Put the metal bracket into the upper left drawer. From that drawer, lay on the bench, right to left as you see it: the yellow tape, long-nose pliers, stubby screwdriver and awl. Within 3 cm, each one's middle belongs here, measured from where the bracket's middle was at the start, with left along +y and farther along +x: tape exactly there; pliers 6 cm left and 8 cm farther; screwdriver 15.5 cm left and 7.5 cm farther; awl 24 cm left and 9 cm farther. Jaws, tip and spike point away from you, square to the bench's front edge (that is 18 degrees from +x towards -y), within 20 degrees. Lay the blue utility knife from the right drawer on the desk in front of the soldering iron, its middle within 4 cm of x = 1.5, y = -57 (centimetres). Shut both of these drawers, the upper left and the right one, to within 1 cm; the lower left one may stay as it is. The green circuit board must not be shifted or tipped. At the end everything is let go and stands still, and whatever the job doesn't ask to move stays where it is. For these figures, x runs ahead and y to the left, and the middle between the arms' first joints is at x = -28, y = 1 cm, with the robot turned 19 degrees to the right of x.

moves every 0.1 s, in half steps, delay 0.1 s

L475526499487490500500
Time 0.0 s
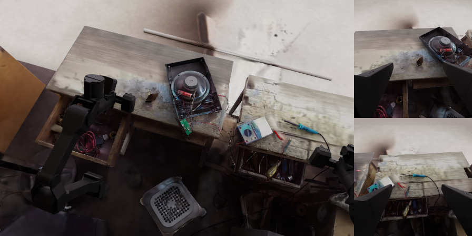C566 R630693304524562575595502468087 L442696365527564572594500466086

L452552497477478500500
L425582496463466501500
L415596494455460501500
L404604495451456501500
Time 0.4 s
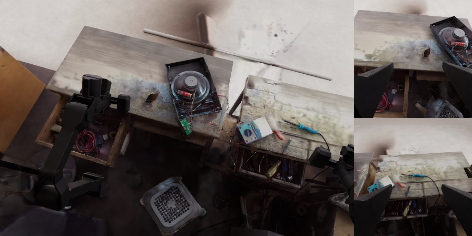C566 R630693304524562575595502468087 L429710365513579559599495486086

L404604495451456501500
L404602495453456500500
L407600493453456500500
L425582496461466501500
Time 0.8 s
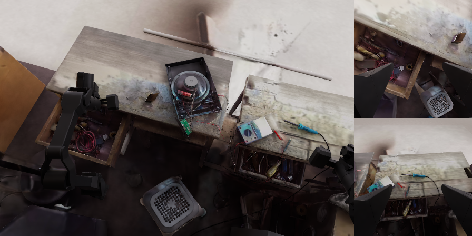C566 R630693304524562575595502468087 L410731364498595531598496519086

L441564498470474502500
L470530500485486501500
L489508500496496501500
hold
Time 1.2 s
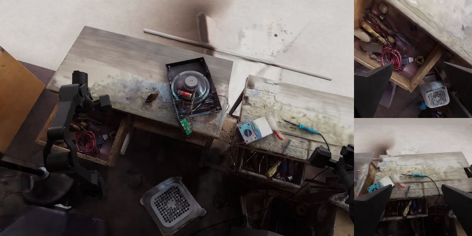C566 R630693304524562575595502468087 L403739363494598517595500531086

hold
hold
L481514482499486497495
L460528464496472494495
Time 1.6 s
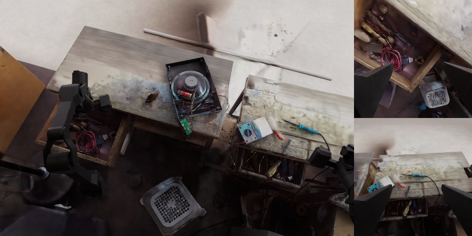C566 R630693304524562575595502468087 L402740362494598517595500532084

L437550441490456492490
L426560428488448491495
L419566424489444490488
L419564424489444490495
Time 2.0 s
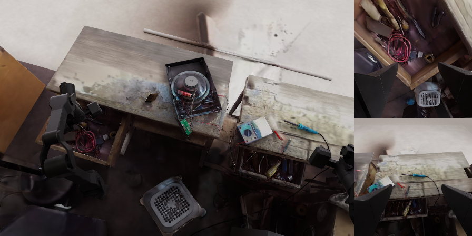C566 R630693304524562575595502468087 L385752347496600506575499566065

L421564424491444490489
L424568423491444490495
L430576423492446493494
L438578426494450493500
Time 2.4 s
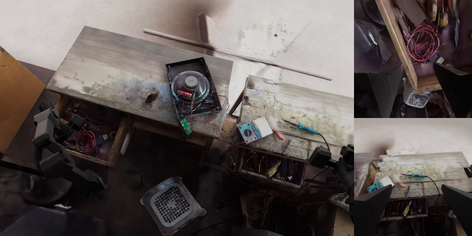C566 R630693304524562575595502468087 L372764334500600500548500587057

L456568441497462497500
L468556454498474499500
L487530478500488500500
L496510492
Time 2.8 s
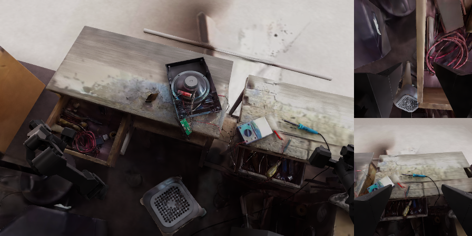C566 R630693304524562575595502468087 L365775325501600499530500595054

hold
hold
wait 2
L503530503
L502558507
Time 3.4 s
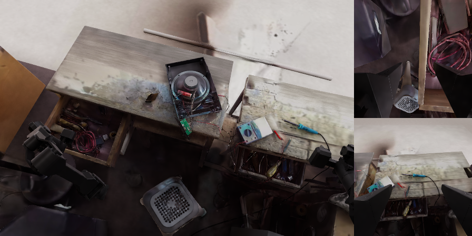C566 R630693304524562575595502468087 L365777325502600499530501595054

L503566503
L501558503
L496538488
L493522474
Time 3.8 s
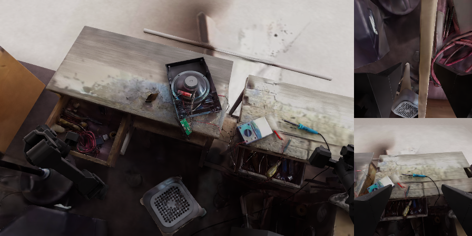C566 R630693304524562575595502468087 L365788325501600499530500596054

L489508466
L490504462
L488502457
L489502455
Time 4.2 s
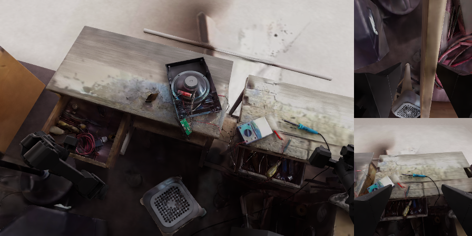C566 R630693304524562575595502468087 L363789319502600501530498595056

L493502474
L500502489
hold
hold
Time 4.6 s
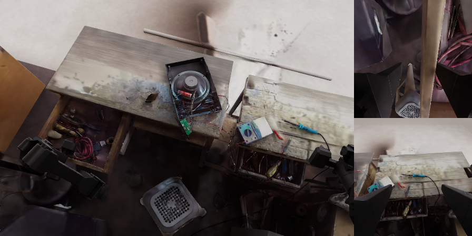C566 R630693304524562575595502468087 L363789315502600500530499595055

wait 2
L502480507
L505462515
L510448542502500501492
L516444561504502499492
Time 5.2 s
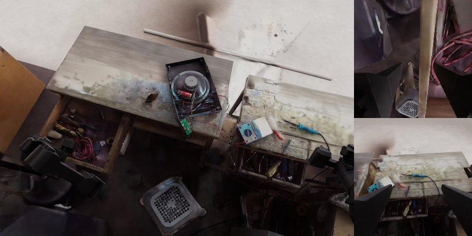C566 R630693304524562575595502468087 L364783318502600499530500595048

L524466598511506500483
L532488622513508500485
L536500635513508500477
L535500632513506500492
